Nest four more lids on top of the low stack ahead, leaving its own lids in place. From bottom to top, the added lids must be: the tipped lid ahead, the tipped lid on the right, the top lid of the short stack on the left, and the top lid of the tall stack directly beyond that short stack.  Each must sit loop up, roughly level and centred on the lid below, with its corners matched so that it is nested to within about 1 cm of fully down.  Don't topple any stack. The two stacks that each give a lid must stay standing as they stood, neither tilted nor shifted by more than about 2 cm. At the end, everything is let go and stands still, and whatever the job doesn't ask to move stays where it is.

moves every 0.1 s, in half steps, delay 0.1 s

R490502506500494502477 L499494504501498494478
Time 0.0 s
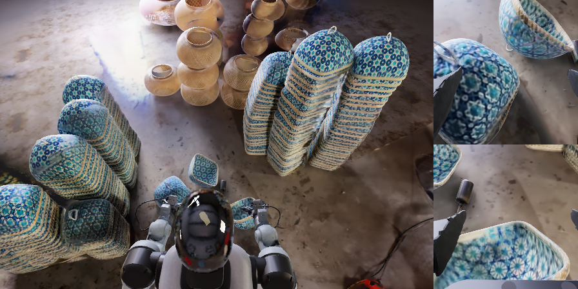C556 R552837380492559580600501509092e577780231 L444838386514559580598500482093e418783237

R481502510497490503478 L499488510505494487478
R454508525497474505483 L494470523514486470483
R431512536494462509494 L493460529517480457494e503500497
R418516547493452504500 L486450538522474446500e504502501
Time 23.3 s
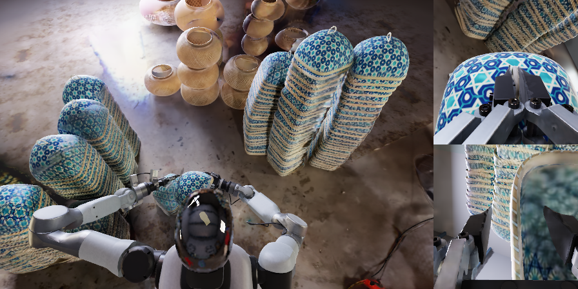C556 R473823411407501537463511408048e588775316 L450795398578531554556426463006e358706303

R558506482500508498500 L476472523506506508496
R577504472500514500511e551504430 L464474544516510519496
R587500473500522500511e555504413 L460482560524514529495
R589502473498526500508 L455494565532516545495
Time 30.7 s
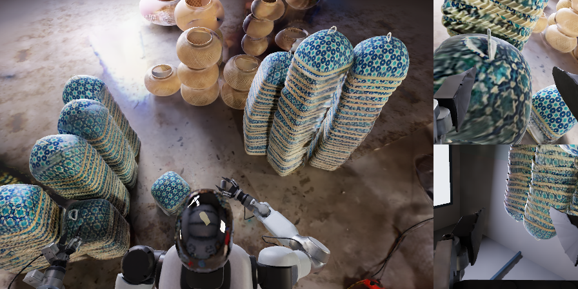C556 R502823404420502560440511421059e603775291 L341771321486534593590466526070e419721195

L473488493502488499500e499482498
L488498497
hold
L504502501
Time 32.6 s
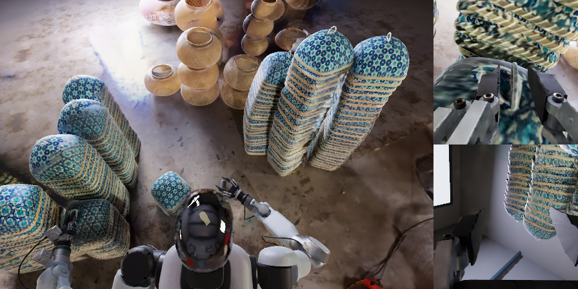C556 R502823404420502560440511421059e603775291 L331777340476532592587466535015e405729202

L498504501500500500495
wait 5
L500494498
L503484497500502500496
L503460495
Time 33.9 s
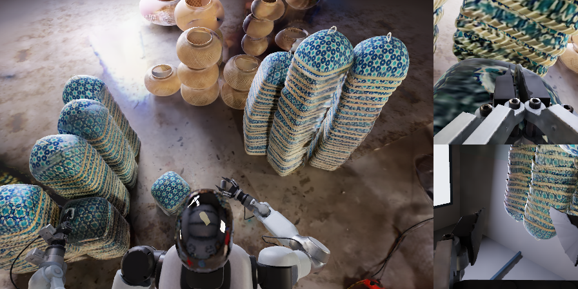C556 R502823404420502560440511421059e603775291 L331766338477532592587465534005e407724200

L549396494501512502496e529464483
L575408488501522504496e535456482
L595422485501532504496
L604450489501536502496
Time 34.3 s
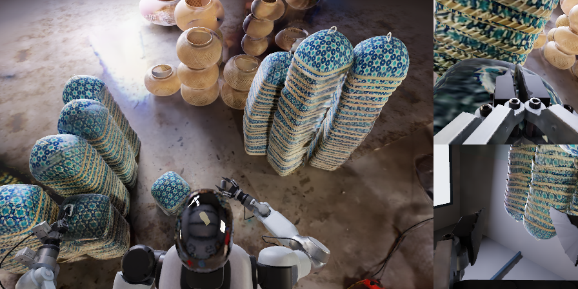C556 R502823404420502560440511421059e603775291 L343747336487532594591466524005e413717197

L604470496503536505496
L605496518509532504496
L604510539516530504496e488518505
L605532566520528503496e467548514
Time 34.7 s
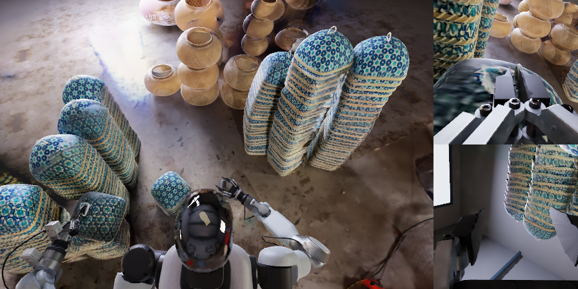C556 R502823404420502560440511421059e603775291 L364744337509527596595468500005e415715196

L597546582524524502496
L595550590527522501496
L593550590527520501496
L589552589525520500496
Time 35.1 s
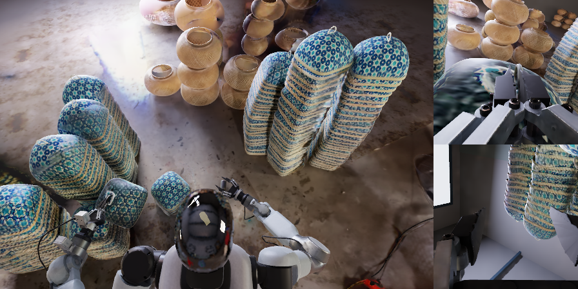C556 R502823404420502560440511421059e603775291 L383754354525512596594473479005e406729202

L585554588522520502496
L575552587514518502496
L568550588504516501496
L563550594491516504496
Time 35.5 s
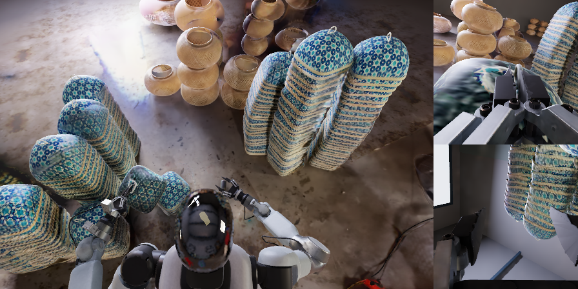C556 R502823404420502560440511421059e603775291 L400765372538501593590478464005e393745216

L563550603480518505496e422532604
L562548607473518508496e418522619
L557548609469516507496
L551546598472514505496
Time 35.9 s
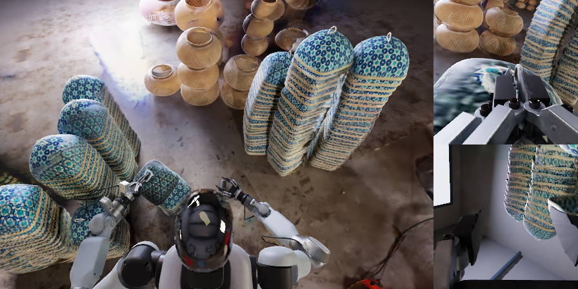C556 R502823404420502560440511421059e603775291 L413777394548518586586474457005e377750238

L544548586476512506496
L533548566480510505496
L524542553484508504496
L511534532491502502496
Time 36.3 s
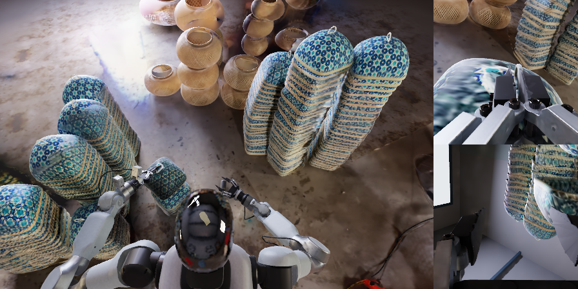C556 R502823404420502560440511421059e603775291 L422788409554534577584470454005e366748261

L502522515
L500510506
hold
L499492504
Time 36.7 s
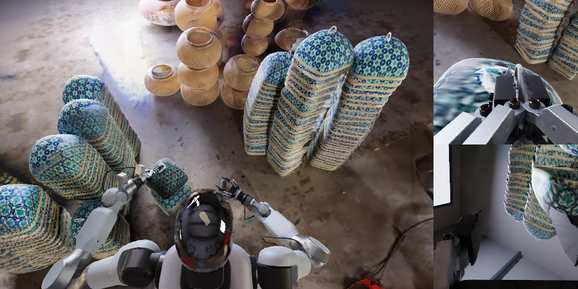C556 R502823404420502560440511421059e603775291 L423792412554537576584469455005e365749266

L500494502
L500494502
L500494502
L500496502
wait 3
L498508500
L498516500500502500496
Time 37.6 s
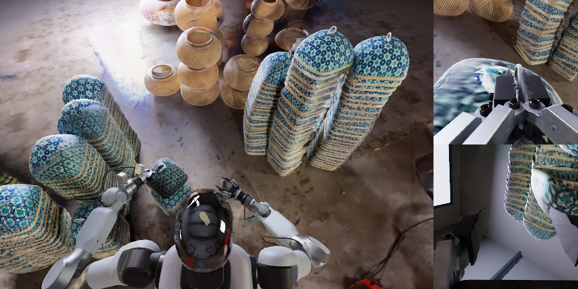C556 R502823404420502560440511421059e603775291 L423792412554536576584469455005e365750267

L497542497
L495558497499502498496
L495584495
L493600496500502500496
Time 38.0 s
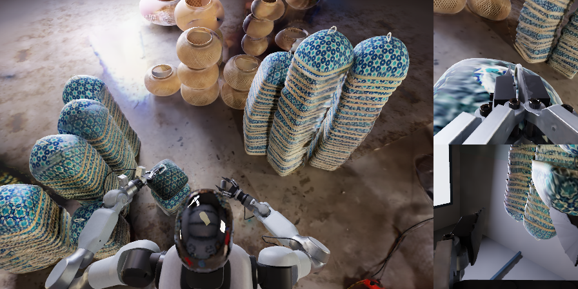C556 R502823404420502560440511421059e603775291 L423799412556535575583469453005e367753267

L495600495
L495592497
L496576499
L499570498
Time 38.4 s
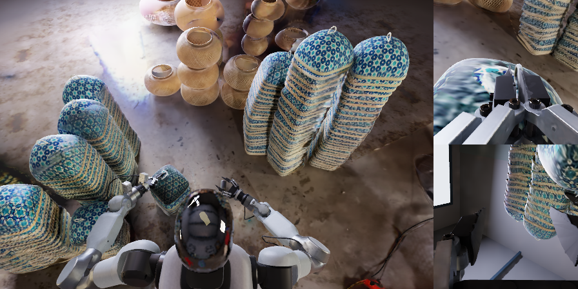C556 R502823404420502560440511421059e603775291 L423817412556534575582469452005e371760269

L499554498
L499542498
L499526498
L499518498
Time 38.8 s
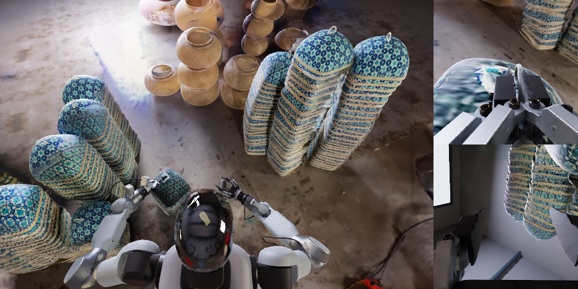C556 R502823404420502560440511421059e603775291 L422826412556534575582469453005e374765271

L500510498
L500506498
L500506498
L500506498
L500504498
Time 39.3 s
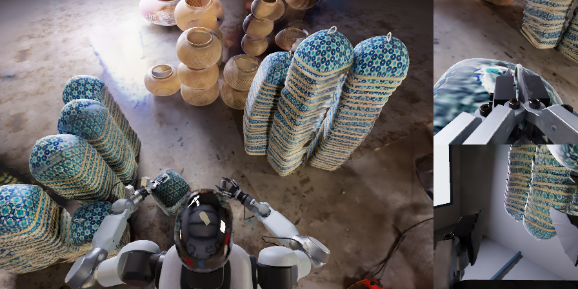C556 R502823404420502560440511421059e603775291 L422828412556535575582469453005e375765271

hold
hold
L500500498498500500540
L500500498498500500540
L496492493500500500539
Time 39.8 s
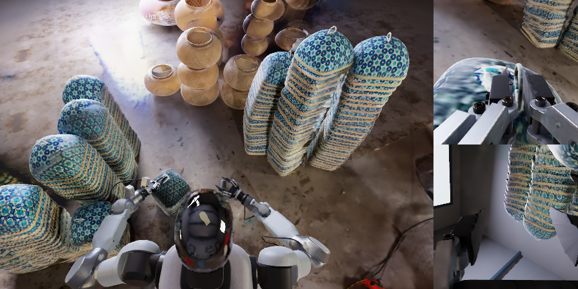C556 R502823404420502560440511421059e603775291 L422828412556535575582469453020e375765271

L492488490500500500521
L482472481500498500508
L476458471
L464440462501492502527
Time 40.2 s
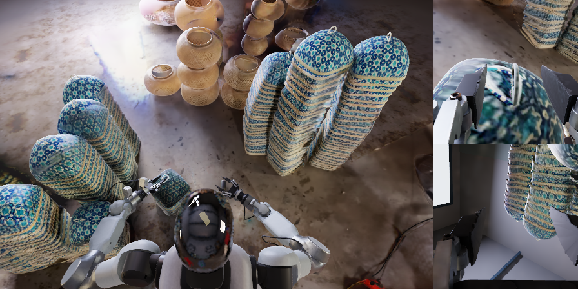C556 R502823404420502560440511421059e603775291 L420824409556535575583468453050e373761267

L457428458503486505527
L454408453504480509520
L448394452504474509506
L451384450504470509500
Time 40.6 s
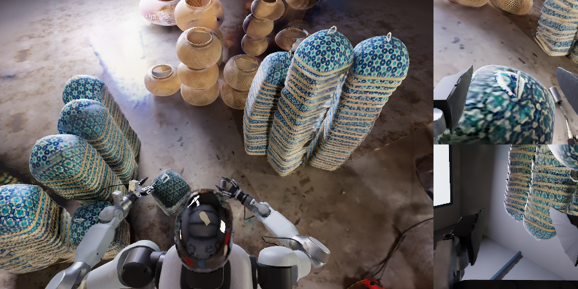C556 R502823404420502560440511421059e603775291 L408809400543536583590473465076e368748253

L447386449503466511500
L448386452505470512500
L451390457506476510500e555494413
L447396458504482507500e552496427
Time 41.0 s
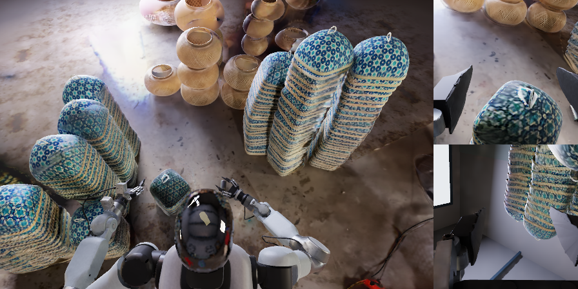C556 R502823404420502560440511421059e603775291 L395787390520537591597481486076e374740233

L441398458503486505500
L433398456501490502500
L429396453501494502500
L424394452
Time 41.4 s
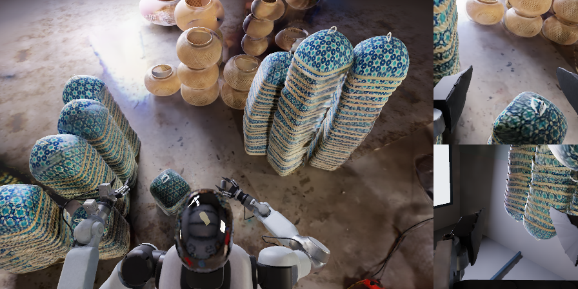C556 R502823404420502560440511421059e603775291 L382767381510536593599484495076e383738220

L422396451500496502500
L419402453500494502500e507444473
L423406454e503430474
L422412457499496504500
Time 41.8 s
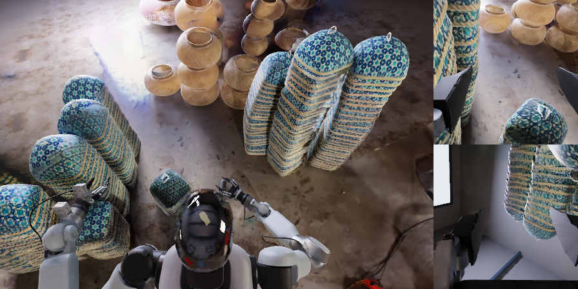C556 R502823404420502560440511421059e603775291 L367746371509536593599484497076e387730214

L417414460500494502500
L409414475501494502500e485440500
L402414487501492502500e475426510
L393424508503492503500
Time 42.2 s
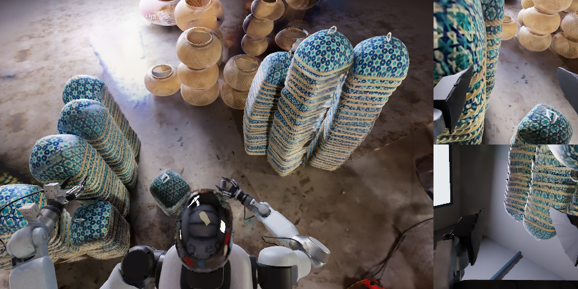C556 R502823404420502560440511421059e603775291 L351728365506535593599485499076e385720214

L385428522505490503500
L385438531505490503500e453448548
L391440532505492503500e457440547
L406454528503492503500
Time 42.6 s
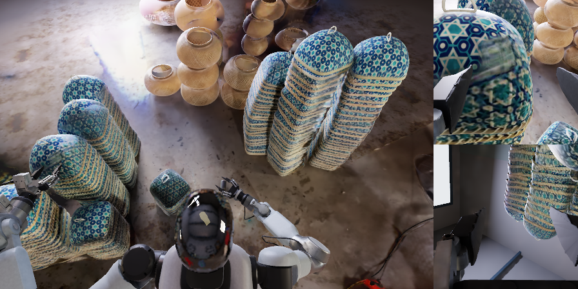C556 R502823404420502560440511421059e603775291 L330714370500531595599488504076e376711221

L418458522504492501500
L443470514502494500500e480474528
L460480510e489474518
L480490505
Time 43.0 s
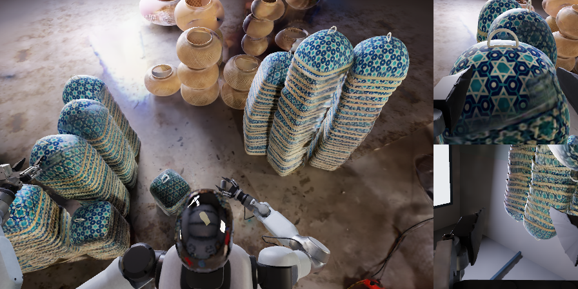C556 R502823404420502560440511421059e603775291 L316706374496529595599489508076e371705229

L493496502
hold
hold
hold
L500502508502500500488
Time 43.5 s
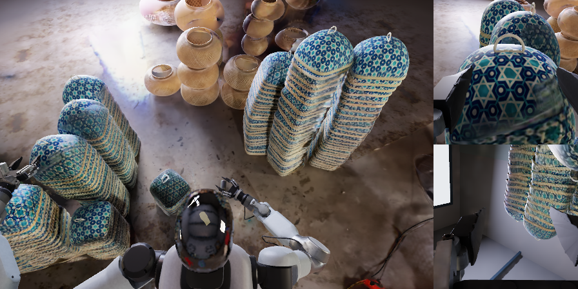C556 R502823404420502560440511421059e603775291 L315705375495529595599489508076e370704230

L498506514501500502488
L497512528500500500491
L496514538
L494520554
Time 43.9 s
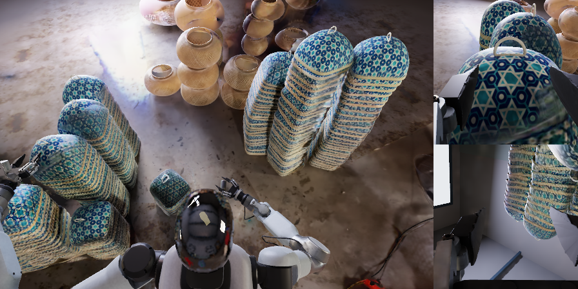C556 R502823404420502560440511421059e603775291 L314706379495529596599489508065e368704233

L492522562500500502500
L495524561
L494522554
L494516540
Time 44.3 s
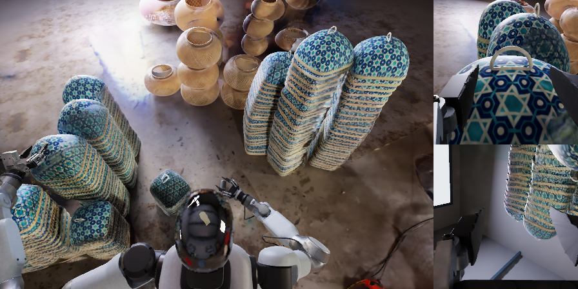C556 R502823404420502560440511421059e603775291 L314710391495528596599490508065e363705241

L495512528
L494508515500500500460e492512515
L496508509500500500460e495512511
L499504504500500500460
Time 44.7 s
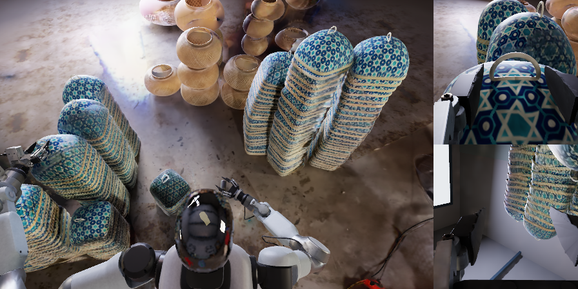C556 R502823404420502560440511421059e603775291 L313712396496528596599490507048e361706245

L498504501498498500460
L498502501498498500460
L500502500500500500460
hold
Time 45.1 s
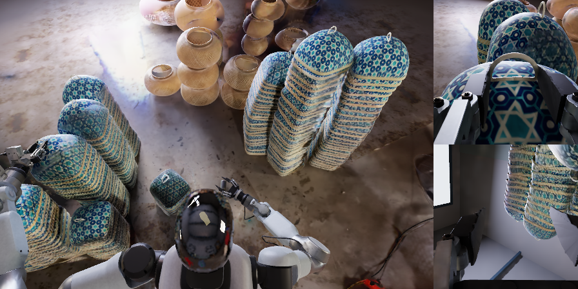C556 R502823404420502560440511421059e603775291 L313712396495529596599490508041e361707246

hold
hold
hold
L500494500
L499486498
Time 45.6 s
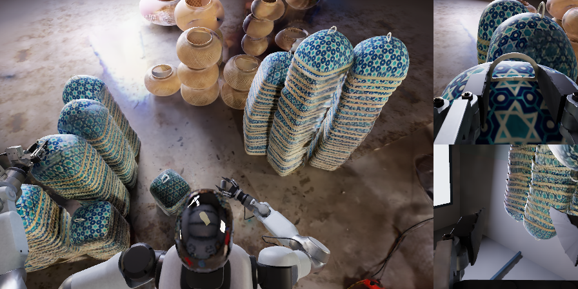C556 R502823404420502560440511421059e603775291 L313712397495529596599490508041e361707246

L497462495504500499490
L497440495508500500490
L501416490512500501490
L503402486516500502490
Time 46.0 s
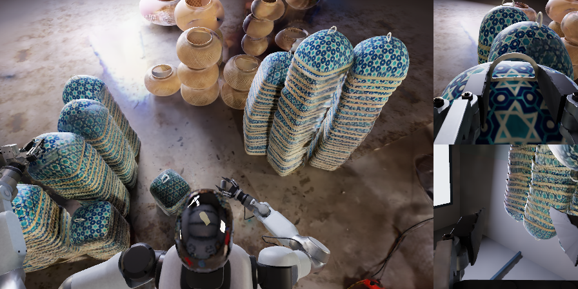C556 R502823404420502560440511421059e603775291 L313705395495527596599490508041e361707246

L517400473517504504490
L534406465515508506490
L558428449511512515490
L578448435507516520490
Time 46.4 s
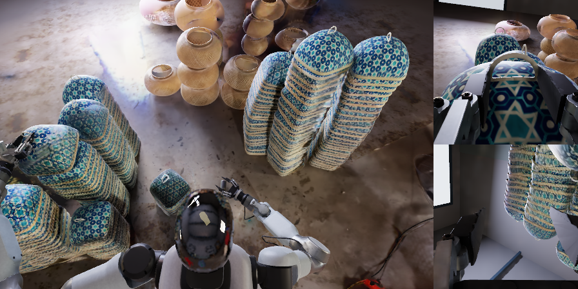C556 R502823404420502560440511421059e603775291 L317688389498517598600493504041e363707241

L594474423502522525490e542484424
L608490418499526529490e548482424
L608504416495524530490
L611504419495524530490
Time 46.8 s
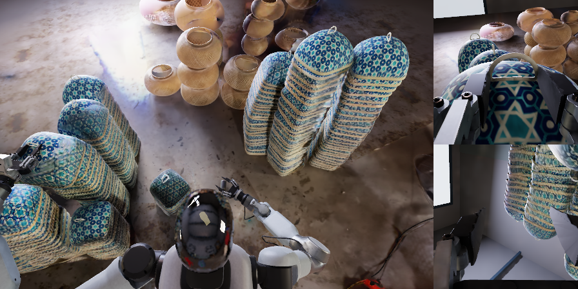C556 R502823404420502560440511421059e603775291 L335683373509518598599512489041e372706227

L606516434500520523490
L600526449504518516490
L601556468509514506490
L602572481515510500490
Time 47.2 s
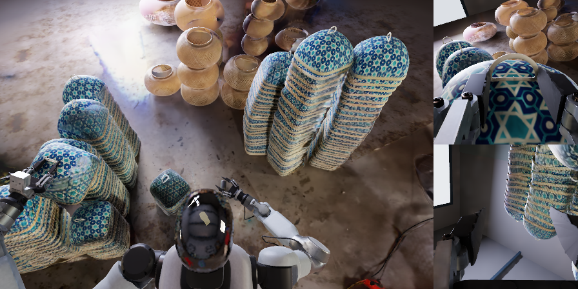C556 R502823404420502560440511421059e603775291 L355688360519519596594526477041e383710215

L605590494517508492490
L607596502519506488490
L608598505520506487490
L609596503520506487490e571588481
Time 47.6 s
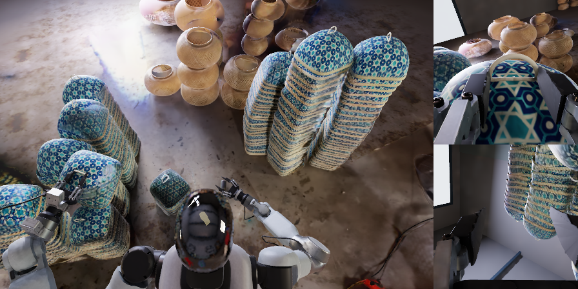C556 R502823404420502560440511421059e603775291 L373706359522506597594524477041e396725206

L606594504520506485490e573586488
L604590504522506485490
L597586506520506487490
L589582508516506486490
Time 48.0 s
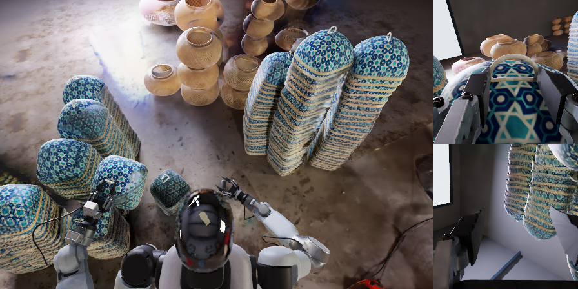C556 R502823404420502560440511421059e603775291 L393727359525490596595520477041e410741204

L578580526507510489490
L570582543500514492490
L553580567490518498490e420532556
L542580587479522501490e385524578
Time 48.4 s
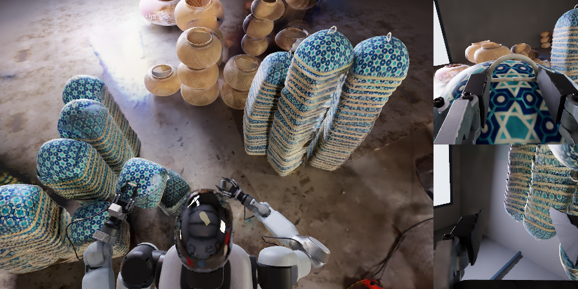C556 R502823404420502560440511421059e603775291 L409744366532486593594515470041e409750209

L536576600474526506490
L531574605471526507490
L526572608469526509490
L528574608469528509490
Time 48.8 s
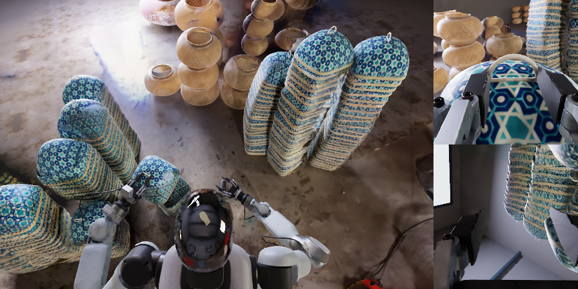C556 R502823404420502560440511421059e603775291 L418761387550506587586510450041e385753230

L522570599474524506490
L517572587476520506490
L511568569480516505490
L507558555484512504490
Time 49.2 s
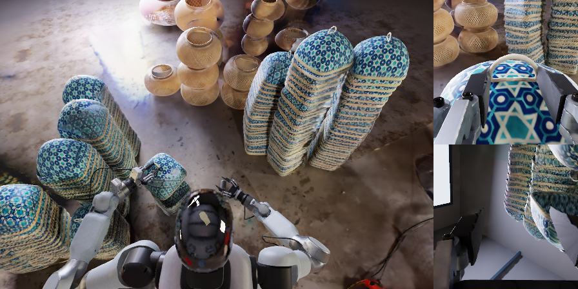C556 R502823404420502560440511421059e603775291 L425775406563523574575503434041e367749258

L500544531491506502490e496510548
L496528516e505516520
L499512506
hold
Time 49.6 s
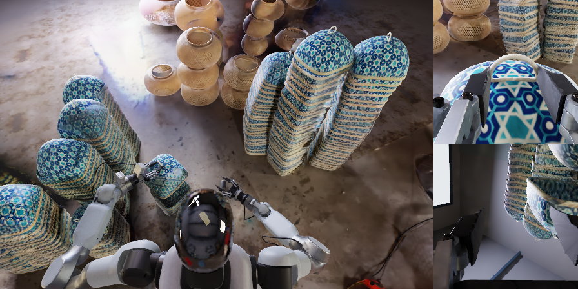C556 R502823404420502560440511421059e603775291 L426784411566528570573500431041e364749269

L497494503
L497496503
L498496501
hold
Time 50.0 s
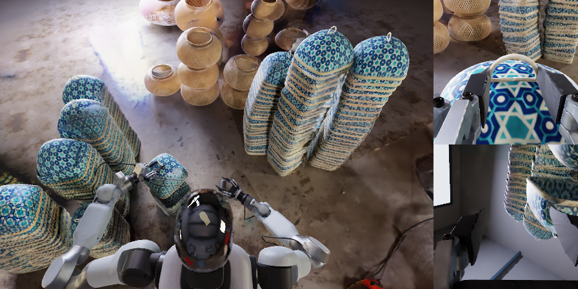C556 R502823404420502560440511421059e603775291 L425784412566528570573500431041e364749269

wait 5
L500508500
L500516500
L500542500496500501490
L500558500
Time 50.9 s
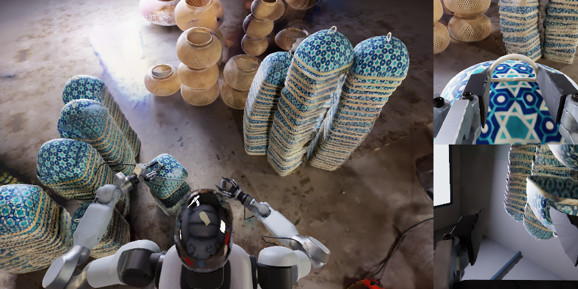C556 R502823404420502560440511421059e603775291 L425786412566528570573500431041e365750269

L499578498496498501490
L499590498
L498594500
L498590501
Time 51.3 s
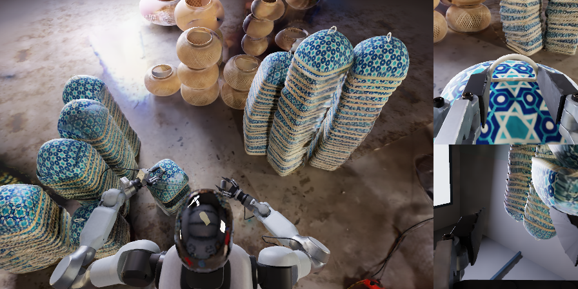C556 R502823404420502560440511421059e603775291 L426801411566530569573500431041e368755270

L498576501
L498564500
L498548500
L498540500
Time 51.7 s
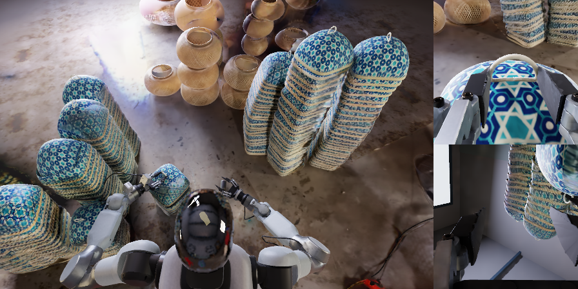C556 R502823404420502560440511421059e603775291 L425815411565530570573499432041e372762272

L500524502
L500516500
L502506500
L502504500
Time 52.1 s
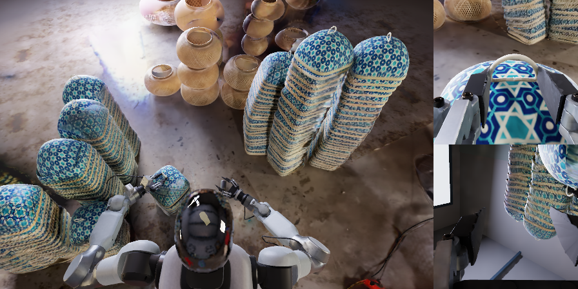C556 R502823404420502560440511421059e603775291 L425819411565530570573499432041e374764273

hold
hold
L502504499
L502504499
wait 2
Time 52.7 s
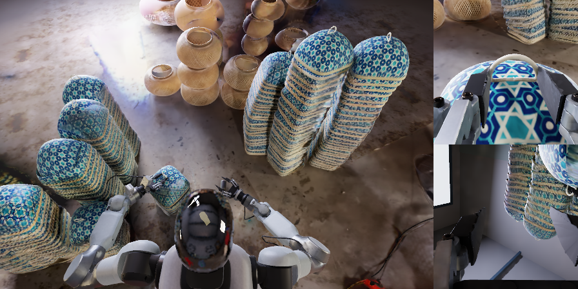C556 R502823404420502560440511421059e603775291 L425819411565530570573499432041e374764273

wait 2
L500500500500500502531
L500500500500500502531
L495492495500500500527
L490488489500500500511
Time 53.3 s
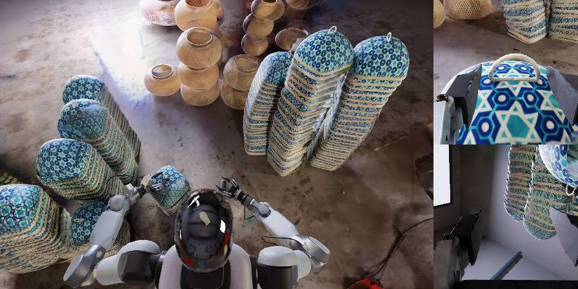C556 R502823404420502560440511421059e603775291 L425819411565530569573499432064e373763273

L480472481
L474458473
L466434462500502500507
L462418455500502500507
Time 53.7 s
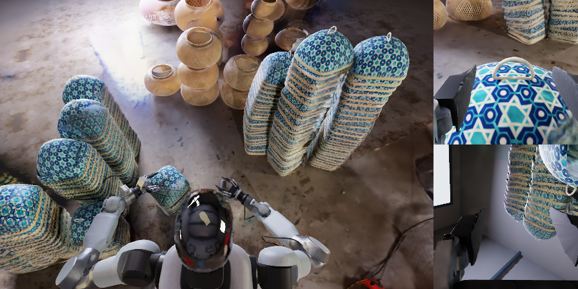C556 R502823404420502560440511421059e603775291 L420813406565531570573499432070e370757269

L467418461501500502505
L477430467
L487452478
L493466486
